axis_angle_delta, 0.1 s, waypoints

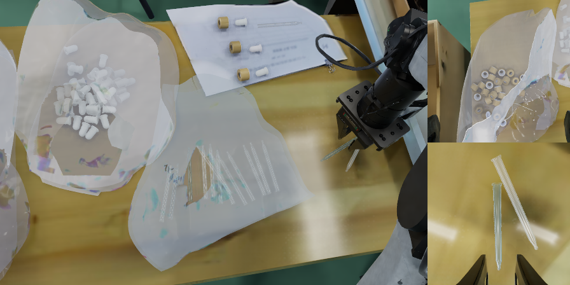R 347 -384 48, 0 0 -100, -87 -49 0, 23. L 279 291 314, 50 -1 -87, -1 -100 0, 98. Camera 9 -5 707, 44 -20 -88, -9 -98 18

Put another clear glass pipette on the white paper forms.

right position: 0.0 0.5 -1.1; rotation: 0.85 0.02 0.53 0.8; gripper: 2.2
left position: 0.0 0.0 0.0; rotation: -0.96 -0.17 0.24 0.1; gripper: 9.8
